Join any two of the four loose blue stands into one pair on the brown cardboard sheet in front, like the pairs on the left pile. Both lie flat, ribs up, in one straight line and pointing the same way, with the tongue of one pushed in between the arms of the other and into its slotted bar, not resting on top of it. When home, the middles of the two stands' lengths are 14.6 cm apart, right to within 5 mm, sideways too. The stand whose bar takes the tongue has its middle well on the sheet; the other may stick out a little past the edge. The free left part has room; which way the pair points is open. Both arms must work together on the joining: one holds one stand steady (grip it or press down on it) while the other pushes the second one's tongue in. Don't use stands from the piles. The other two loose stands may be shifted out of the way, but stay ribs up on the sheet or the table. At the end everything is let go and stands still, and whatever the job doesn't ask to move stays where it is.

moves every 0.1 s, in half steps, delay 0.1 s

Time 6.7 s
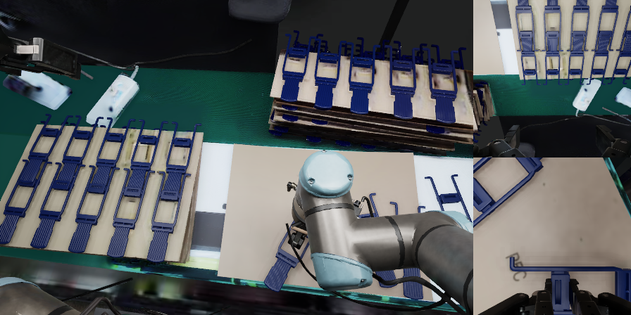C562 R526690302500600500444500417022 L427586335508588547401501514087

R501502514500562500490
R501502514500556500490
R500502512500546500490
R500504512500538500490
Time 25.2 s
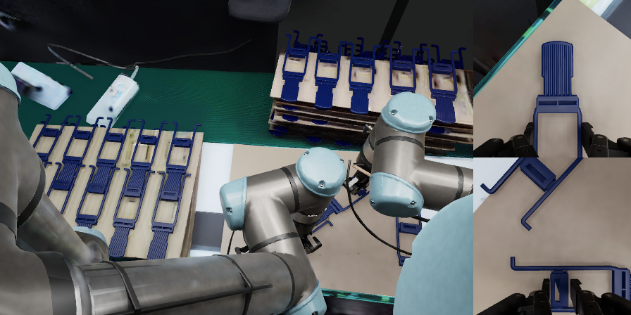C562 R562691327500600500416500446027 L517692298491599493446500584056

R487506490
R489504491
R490504490
R491502491
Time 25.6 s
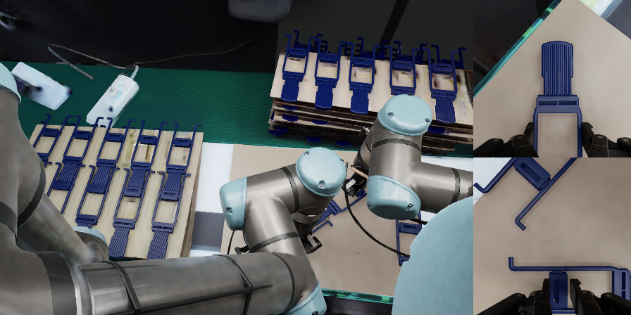C562 R561691327500600500416500446027 L517692298491599493446500584056

R490502492
R492500493
R492500493501500498473
R494498494501500498473
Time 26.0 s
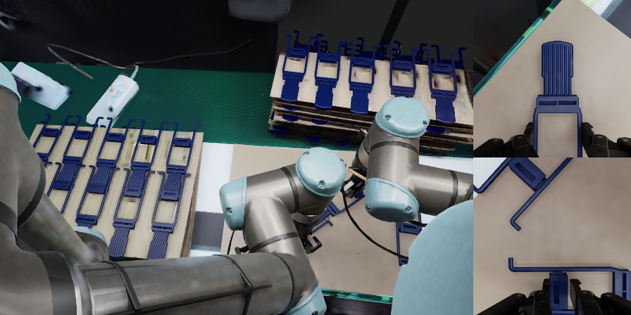C562 R560692326500600500416500446027 L517692298491599493446500584056

R494498494501500498473
R494498494
R494498494500500500478
R494498494500500500478
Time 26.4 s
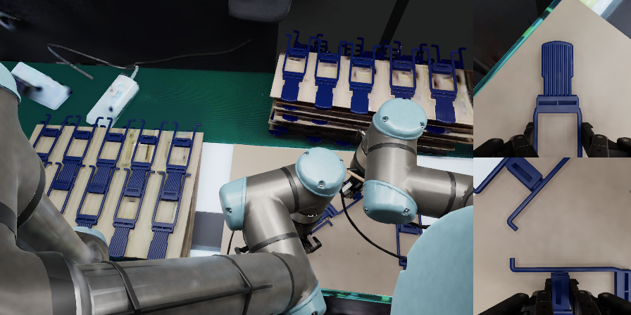C562 R559691325500600500416500446022 L517692298491599494446500584056

R494498494500500500478
R494498494
R492498493
R492498493
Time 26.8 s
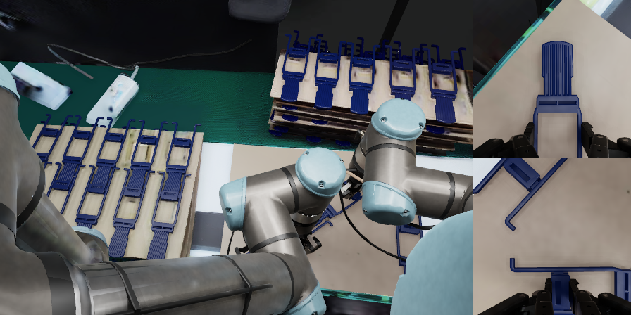C562 R558691325500600500416500446022 L517692298491599494446500584056

R492498493
R494498494
R496498495
R497498496
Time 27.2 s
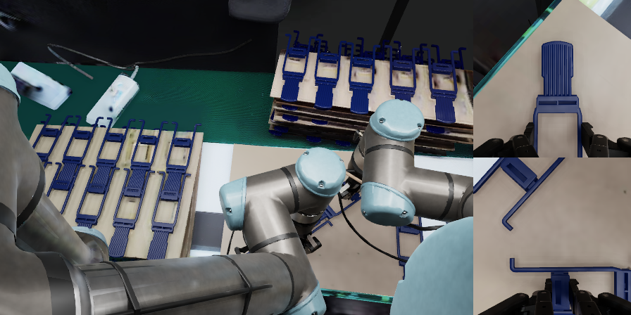C562 R558691324500600500416500446022 L517692298491599494446500584056

R497500496
hold
hold
hold
hold
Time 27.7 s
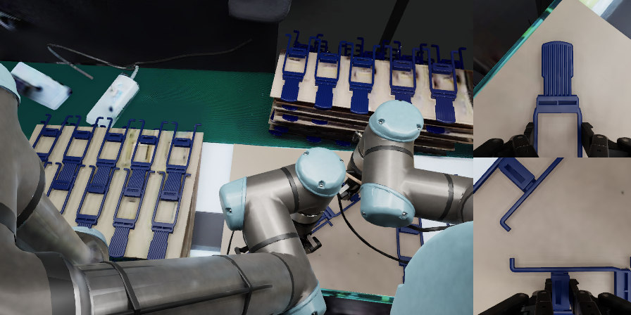C562 R557691324500600500416500446022 L517692298491599493446500584056

hold
R500500500500500500514 L500500500499500502514
R500500500500500500514 L500500500499500502512
R500498500500500500514 L500500500499500502512
R500498500500500500514 L500498500500500500512
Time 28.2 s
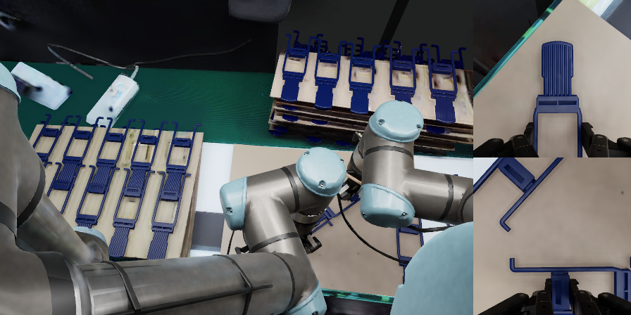C562 R557691324500600500416500446025 L517692298490599493446500584057

R502486501500500500509 L500486500500500500510
R502474501 L498476499
R502462501 L500464500
R501454503 L500456500
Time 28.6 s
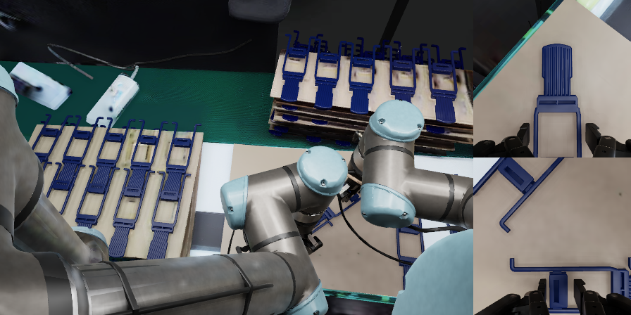C562 R557690323500600500416500446036 L517691298490599493446500584068

R501464503 L500464500
R504462505500500500540 L498462499500500500519
R506462506500500500540 L495460497500500500519
R508458507500500500540 L494456494500500500519
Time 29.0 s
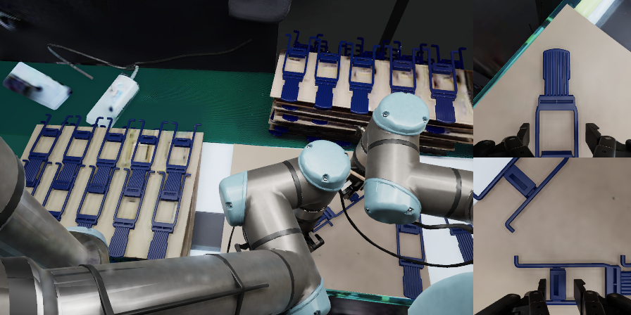C562 R557685324500600500416500446036 L517686298490599493446500584068

R510454508500500500540 L492454493500500500519
R510460508500500500538 L494460494500500500508
R513460510500500500524 L490462492
R516462513500500500512 L485462490
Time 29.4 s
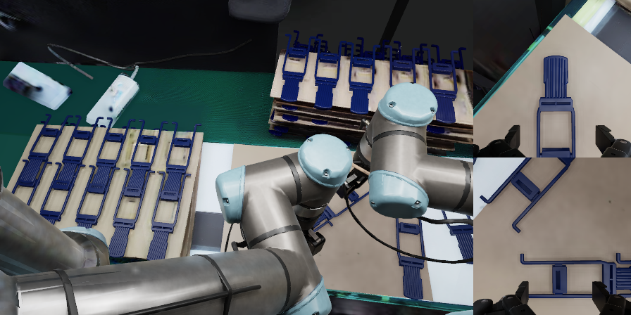C562 R558680324500600499416500446076 L516681298490599493446500584087

R521460516500500500512 L482462488
R523458517 L478460486
R520468513 L482470488
R515476510 L485480490
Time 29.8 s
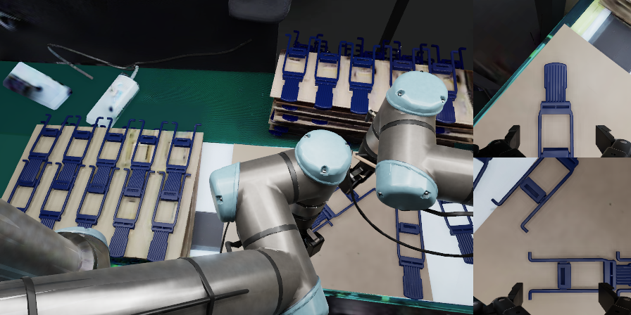C562 R560676326500600499416500446087 L514676296490599493446500584087

R510486508 L492488493
R506492506 L495494497
R503496504 L497498498
R503496504
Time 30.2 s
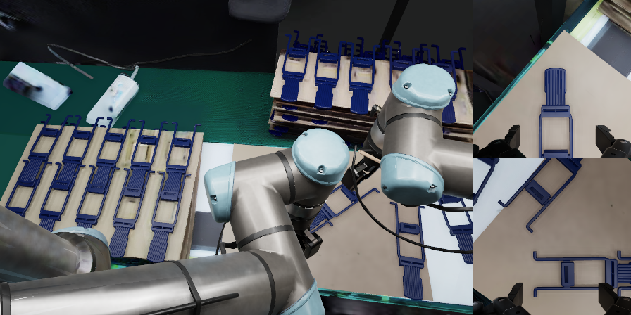C562 R561674326500600499416499446087 L513674296490599493446500584087

hold
hold
hold
hold
hold
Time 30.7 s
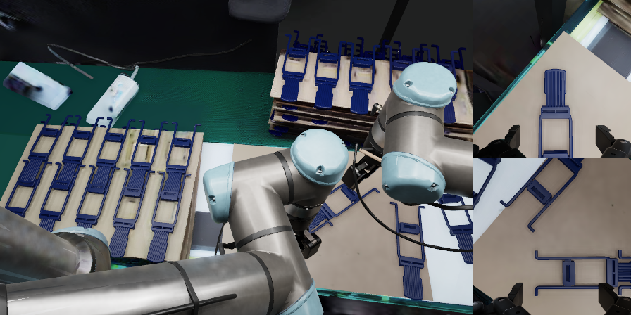C562 R562673327500600499416500446087 L513674295490599493446500584087

hold
hold
hold
hold
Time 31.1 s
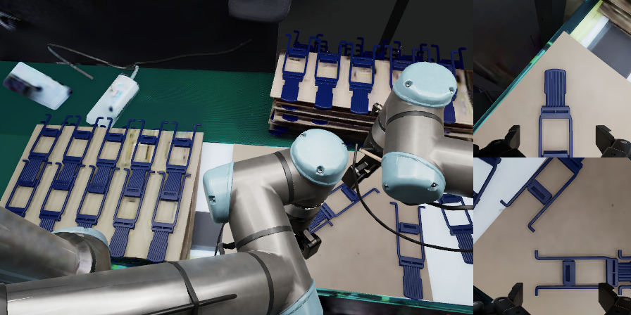C562 R562673327500600499416500446087 L513674295490599493446500584087

hold
hold
hold
hold
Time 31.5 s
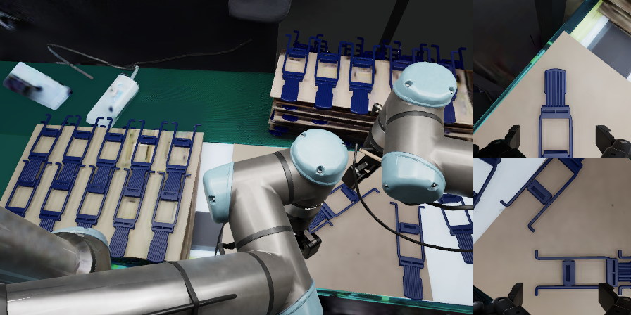C562 R562673327500600499416500446087 L513674295490599493446500584087

hold
hold
hold
hold
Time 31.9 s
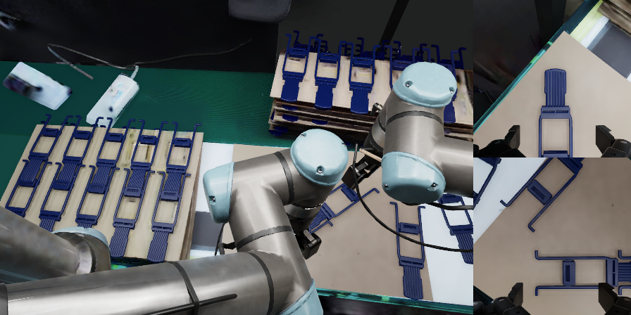C562 R562673327500600499416500446087 L513674295490599493446500584087

done
